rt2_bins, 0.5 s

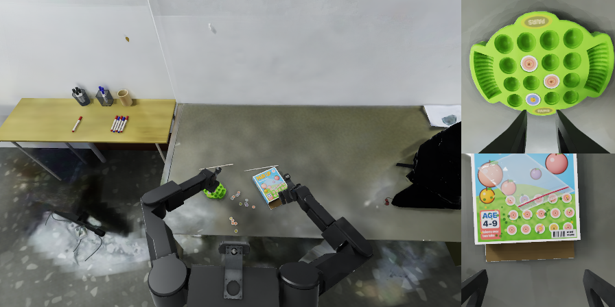R 483 -269 112, 38 19 -90, 43 -90 -1, 85. L 525 152 60, 3 1 -100, -50 -86 -2, 25. Camera -82 -12 1330, 56 4 -83, 4 -100 -2

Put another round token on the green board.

0 128 128 128 128 128 128 36 110 78 130 118 113 122 189
